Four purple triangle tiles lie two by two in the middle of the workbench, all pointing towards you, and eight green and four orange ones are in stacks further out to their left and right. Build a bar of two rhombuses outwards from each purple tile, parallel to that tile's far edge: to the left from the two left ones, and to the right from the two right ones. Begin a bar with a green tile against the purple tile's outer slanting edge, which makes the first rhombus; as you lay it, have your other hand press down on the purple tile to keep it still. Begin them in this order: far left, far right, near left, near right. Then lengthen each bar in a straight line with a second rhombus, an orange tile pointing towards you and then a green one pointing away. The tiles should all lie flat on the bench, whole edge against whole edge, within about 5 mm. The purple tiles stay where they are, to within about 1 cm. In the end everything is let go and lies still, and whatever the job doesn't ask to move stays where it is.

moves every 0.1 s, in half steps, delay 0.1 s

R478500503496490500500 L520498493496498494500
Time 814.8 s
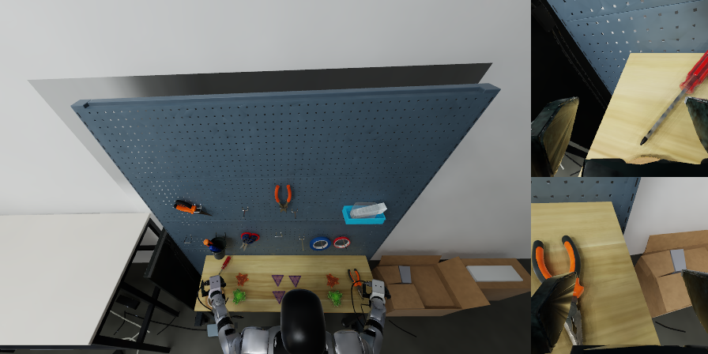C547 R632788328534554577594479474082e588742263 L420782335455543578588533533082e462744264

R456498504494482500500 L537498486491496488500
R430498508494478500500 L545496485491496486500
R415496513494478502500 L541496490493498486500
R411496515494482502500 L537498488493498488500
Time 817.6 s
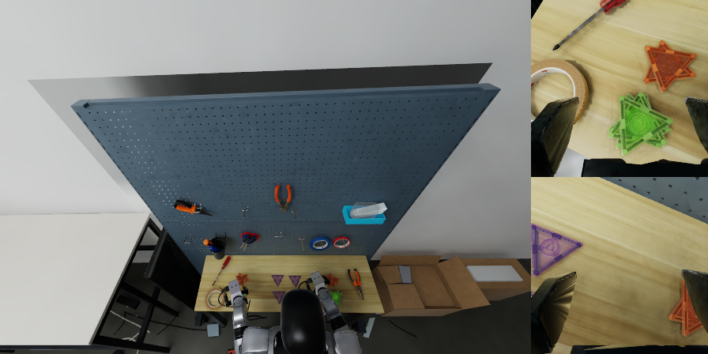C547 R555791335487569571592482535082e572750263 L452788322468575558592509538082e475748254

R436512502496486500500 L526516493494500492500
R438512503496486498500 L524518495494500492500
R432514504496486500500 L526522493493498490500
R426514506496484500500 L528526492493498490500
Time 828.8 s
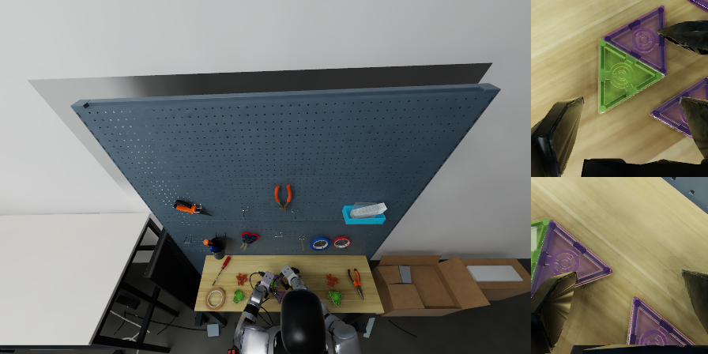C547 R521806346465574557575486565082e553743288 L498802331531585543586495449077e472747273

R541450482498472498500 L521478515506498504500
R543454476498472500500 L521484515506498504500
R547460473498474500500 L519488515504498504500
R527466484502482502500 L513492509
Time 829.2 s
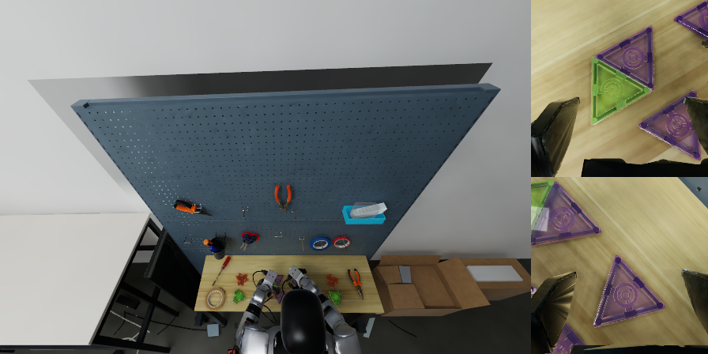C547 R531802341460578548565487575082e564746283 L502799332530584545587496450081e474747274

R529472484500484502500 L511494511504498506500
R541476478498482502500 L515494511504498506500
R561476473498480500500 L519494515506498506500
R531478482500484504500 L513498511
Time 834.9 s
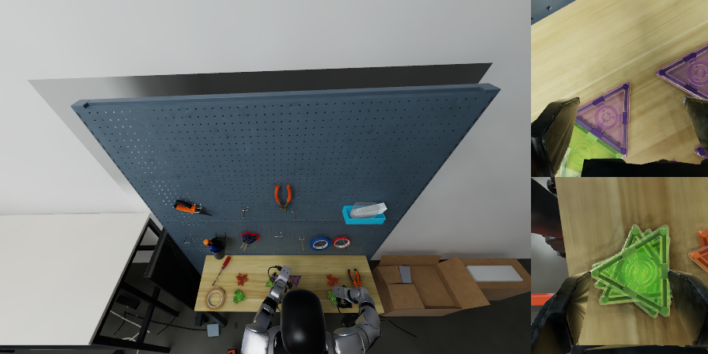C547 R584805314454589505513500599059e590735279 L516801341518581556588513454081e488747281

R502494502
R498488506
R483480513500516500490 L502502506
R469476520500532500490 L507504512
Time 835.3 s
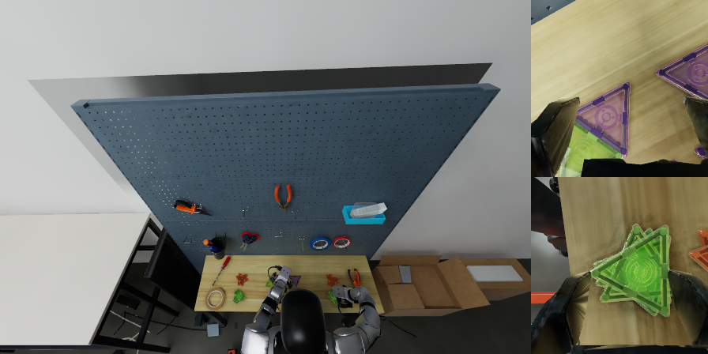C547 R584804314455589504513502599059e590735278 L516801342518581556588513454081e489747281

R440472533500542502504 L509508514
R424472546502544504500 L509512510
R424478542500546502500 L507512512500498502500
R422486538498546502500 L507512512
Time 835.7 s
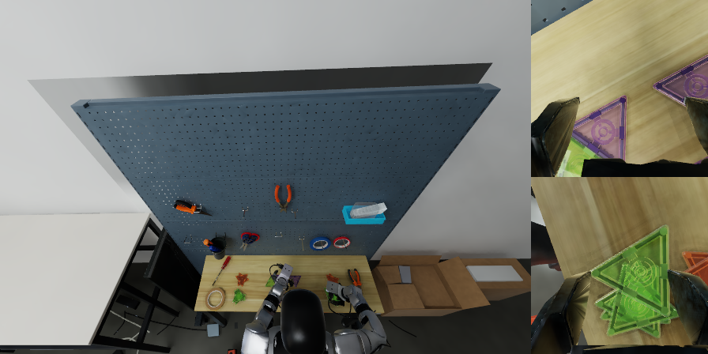C547 R574801318457589513534503594059e592735273 L519802344518581556588513453081e491745284

R426492536498546502500 L507510512
R428494536498544502500 L505512512
R430498538500544502500 L505510510500500500500
R434502536500542502500 L502510508
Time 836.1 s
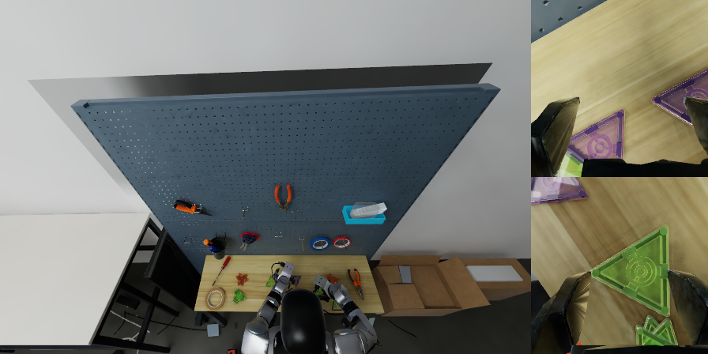C547 R560801323461589523558505581059e586741274 L520803347517580557588514454081e494743288

R459502526500530500500 L500508504
R467504522500524500490 L500512500
R467508522500524500490 L498516498
R461508520500522502504 L498516498
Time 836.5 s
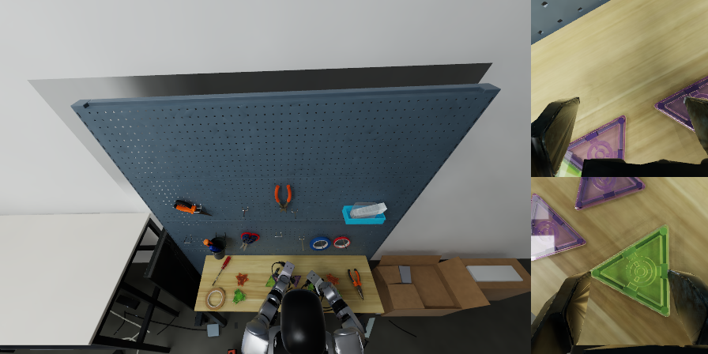C547 R552802327465589529572505569059e578745277 L521804348517580558588514454081e495741290

R471506520500520500500 L496514496
R477506515500518500500 L496512494
R479506515502516502490 L498508494
R485506513502514502490 L498506496
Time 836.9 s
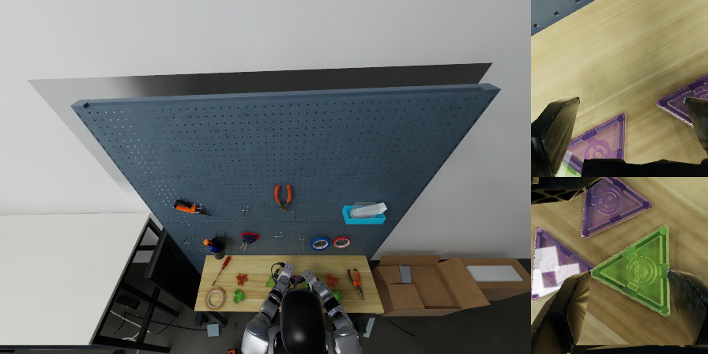C547 R546804329469589532580507560059e571747278 L520806348517580558588514455081e496740291

R483504515502512502504 L498504496
R481502515502510502500 L498506494
R479502515502510502500 L498506494
R483500511502508502500 L498506494
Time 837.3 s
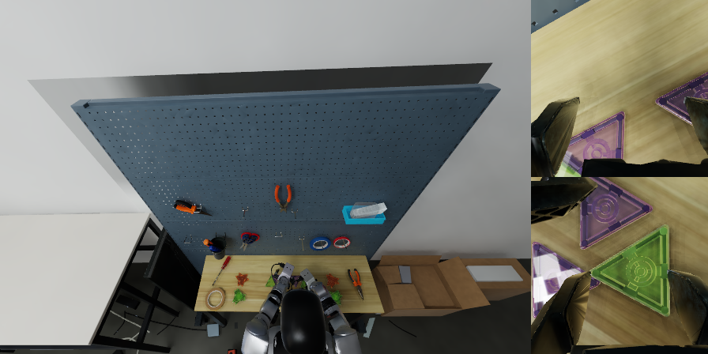C547 R545806331471590534584507553059e567748279 L520806347517580558588514455081e496741291

R487498511504504502500 L498506496
R486494509 L498504496
R490494509 L498504496
R488494507 L498502496
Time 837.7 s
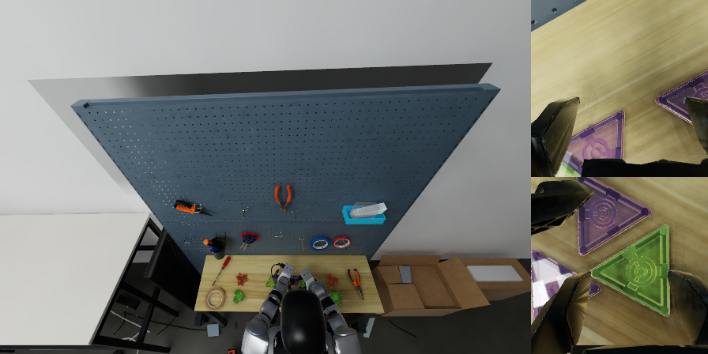C547 R544807331473590535586507550059e566748279 L520806347517580558588514455081e496741291

R486494507 L496504496
R490494505
R494496504 L496502500
R494496504
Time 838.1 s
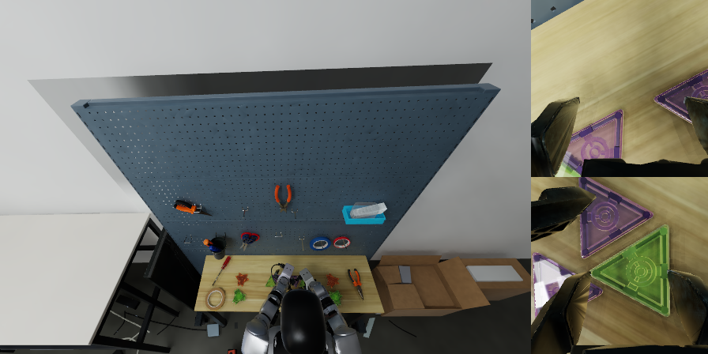C547 R543806331472589536586507551059e566748279 L520807347517580558588514454081e496741290

R496498502
hold
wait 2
R494510500500502500500 L500502498
R488522501500504498500 L500502496
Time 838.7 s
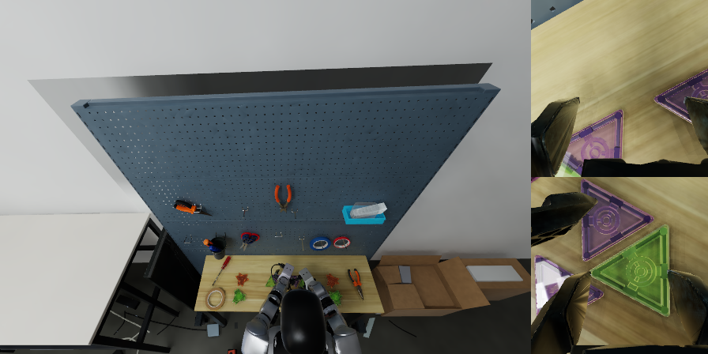C547 R543806332472589536586507551059e565748279 L520807347518580557588514454081e496741291

R490522501 L500502496
R498512502 L500502498
R498504504
R498504504 L498502498
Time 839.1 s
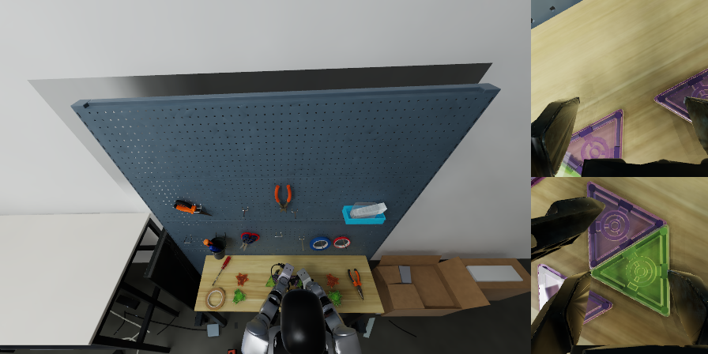C547 R540808332472589537587506550059e563748280 L520807347518580557588514454081e496741290

R498504502 L500502496
hold
hold
hold
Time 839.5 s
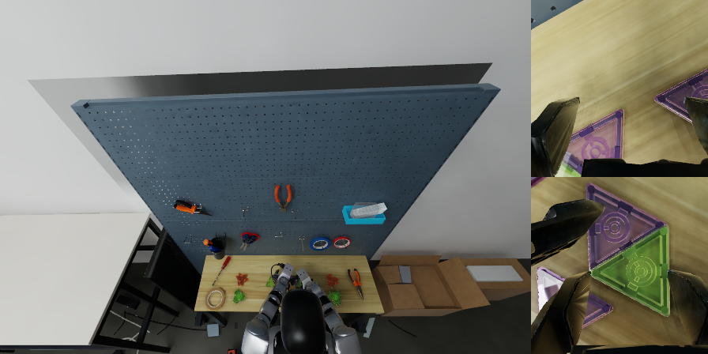C547 R540809333473589537587506549059e562748281 L520807347517580558588514454081e496741290

R502500502500500500506
hold
hold
hold
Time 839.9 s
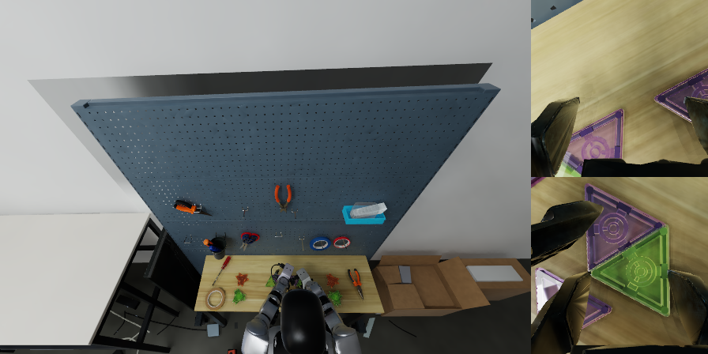C547 R540809333473589537587506549059e562748281 L520807347517580558588514454081e496741290

hold
R500500500500500500515
R500500500500500500515 L502502498
R504490496500500500509
R506482492
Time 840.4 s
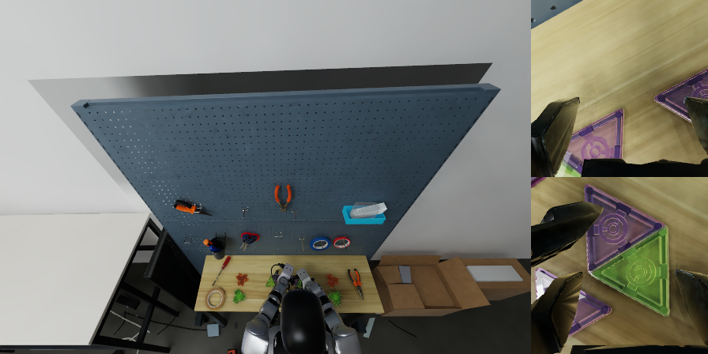C547 R540809333473589537587506549073e563748281 L520807347517580558588514454081e496741290

R513472483 L506494506
R523470475 L509486514502500500500
R519470477 L509476516
R509474483 L507468518506500496500
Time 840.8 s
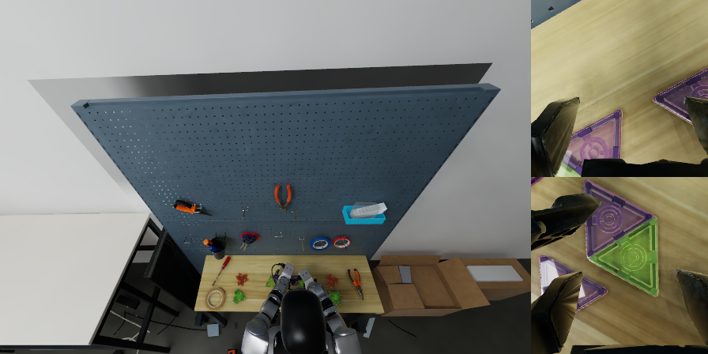C547 R543804331474589537587505549073e565749278 L520807347517581557588514454081e496741290

R491476486504494504508 L484460509504496494500
R479478487512486505508 L460460496502492494500
R473482489514484505505 L445458489502492494500
R474486493516484505500 L443458487502494494500
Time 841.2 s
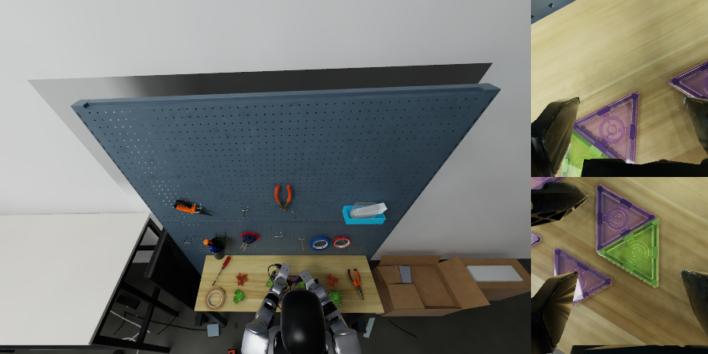C547 R542800329471587540584504554080e568749274 L514804344514582555590513458081e490745285

R474488493514486503500 L443462485502496492500
R486492495510490501500 L466468494504496492500
R486494495510492501500 L462472494504496492500
R484498493510490501500 L451478489502494494500
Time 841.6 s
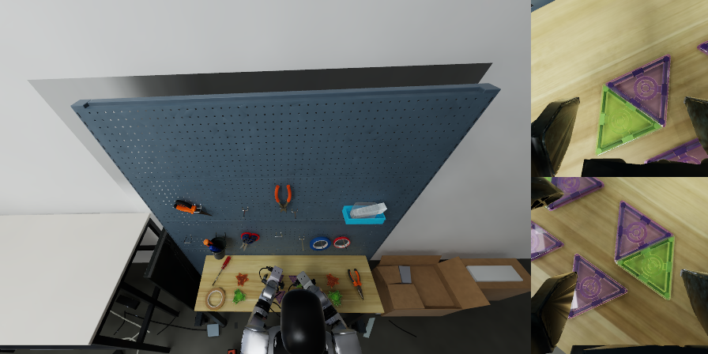C547 R538798328465583544580502560081e569750272 L504801339514583554591511459081e482748277

R478496493512488503500 L433480482502492494500
R484498495510490501500 L458480494504494494500
R486500493510492501500 L458480494504494494500
R484500493512490501500 L445484487502494494500
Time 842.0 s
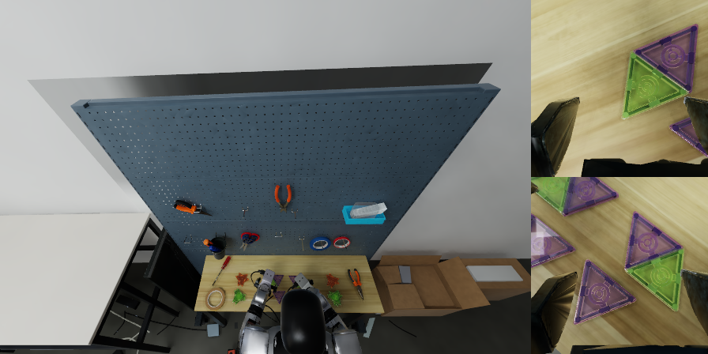C547 R534797328461579547576499565081e569750270 L494800335513584552592509462081e475748272

R480500493512488501500 L429486478502492494500
R484500495510492501500 L454484493504494494500
R485504491508492502500 L456484494504494494500
R485510489510490501500 L443488489504494496500
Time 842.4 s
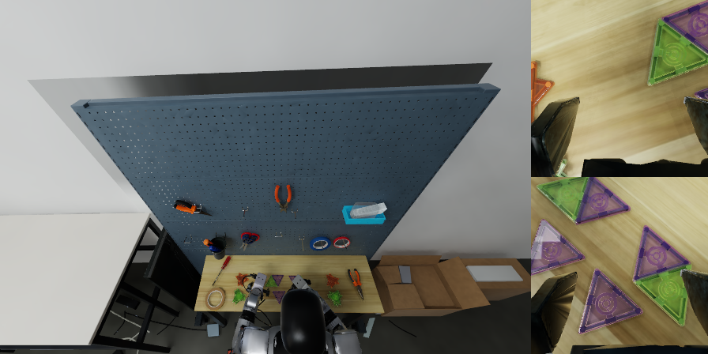C547 R531797328457575550572495569081e569750269 L485800329513586550594506466081e469747267

R479510489512488501500 L425490482502492496500
R488508493508492500500 L450486495504494496500
R487510491508492502500 L448490495504494496500
R485512491508492502500 L443494489504494496500
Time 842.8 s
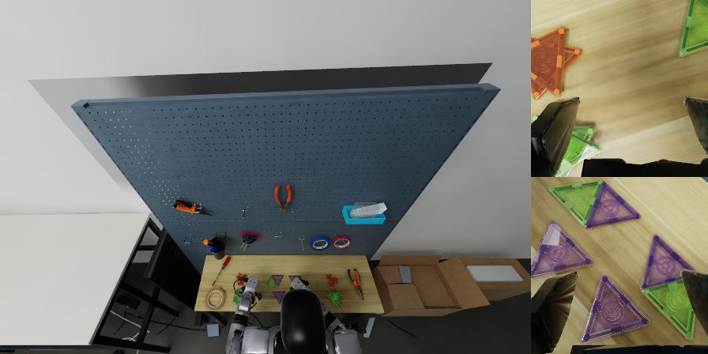C547 R528797327453571552568492573081e569750268 L475800325512587548595504469081e465745263

R483512491510490501500 L433498486504492498500
R487512491508492500500 L443496491504492496500
R491508490504494502500 L462492500504494498500
R497510490504496500500 L466494502
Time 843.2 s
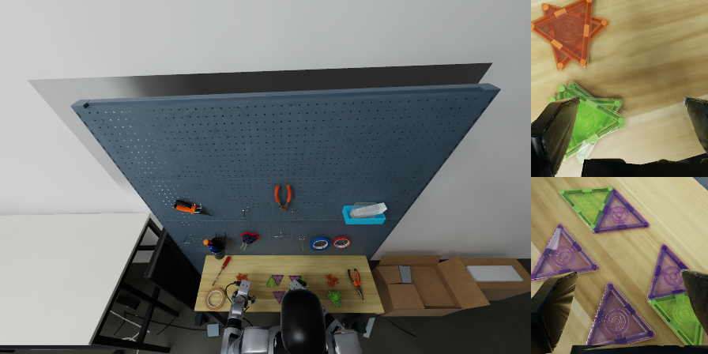C547 R525799327449568553564488576081e569750267 L466801321512587547596502472081e461743260

R495510490504496502500 L468496500502496500500
R497512490504496500500 L464498498502494500500
R498510492504496500500 L470498500502494498500
R498510492502496500500 L472496502504496500500
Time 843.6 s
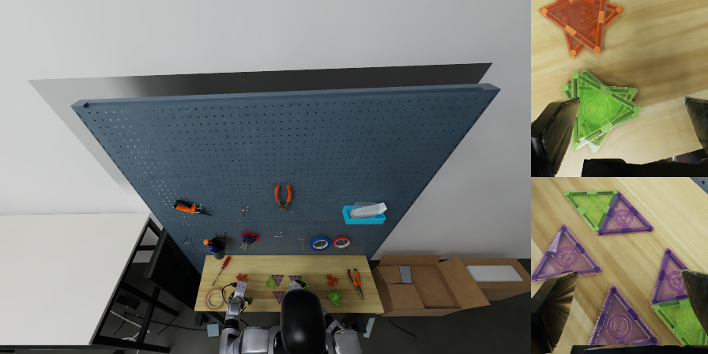C547 R524799326447565554562485577081e569750267 L462802319512588546596500473081e460742259

R498510492502496500500 L472496502504496500500
R500508492502496502500 L472494502
R498506494 L472494502504496500500
R498506494502498500500 L476494503
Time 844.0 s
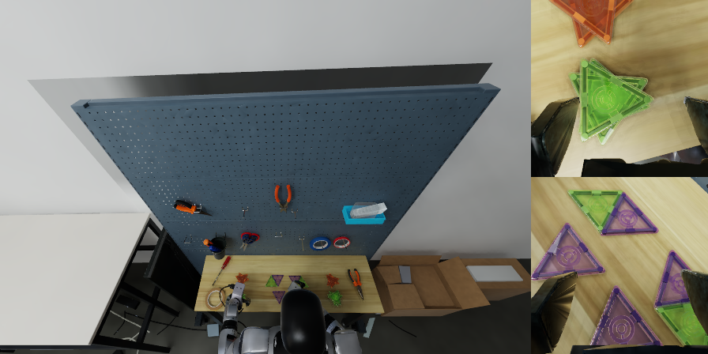C547 R523800326446564554560484579081e569750267 L459803318513588545597499474081e459741259

R502506494 L480492507
R502504496 L484492509
R502502496 L486490509
R502504496 L486490509
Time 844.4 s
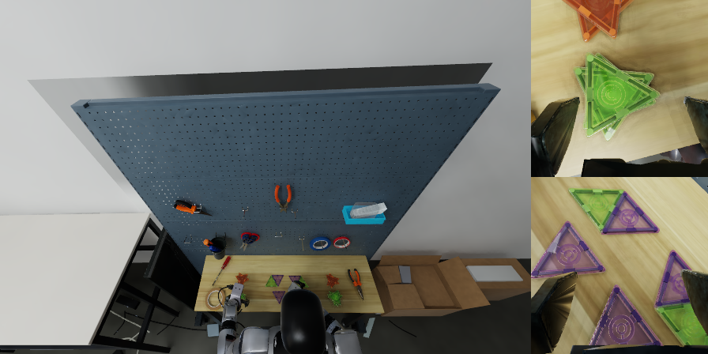C547 R523801326445564554559483579081e569750267 L458803317513588545597499475081e459741259

R502502496 L489488511
R502502496 L492492508
R500502496 L494496504
L496496502
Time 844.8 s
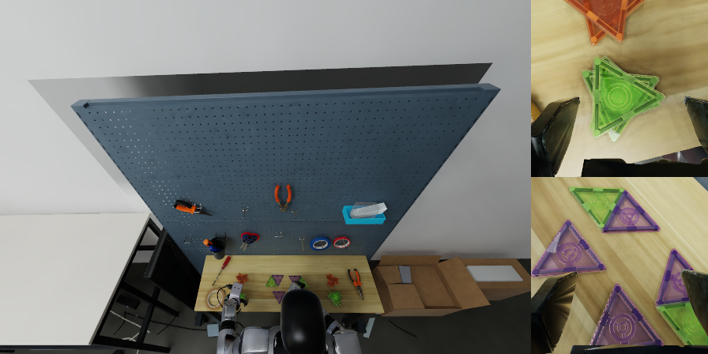C547 R524801326446564554559483579081e569750267 L457802318512588547597500476081e459741259

hold
hold
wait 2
L502510502
L502520504
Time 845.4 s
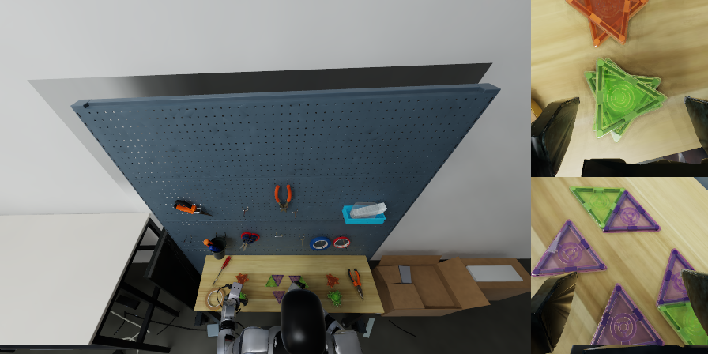C547 R523801325445564554559483579081e569750267 L457802318512587547597500476081e458741259

L502524504498502502494
L502524500498502500494
L502516498
L502510498
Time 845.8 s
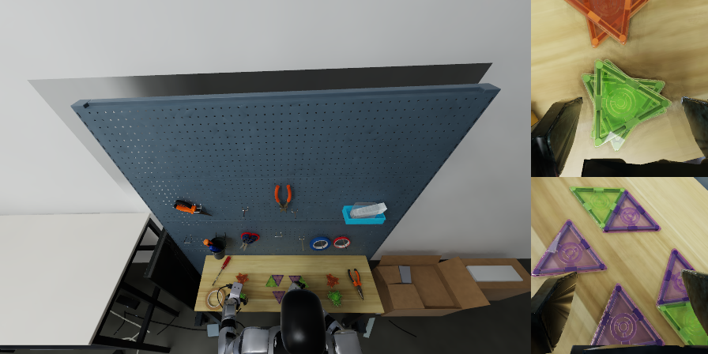C547 R523801325445564554559483579081e569750267 L457805319512587547597499476076e459741261

L504506498500502500494
L504504500500500500494
L504504500
L504504498
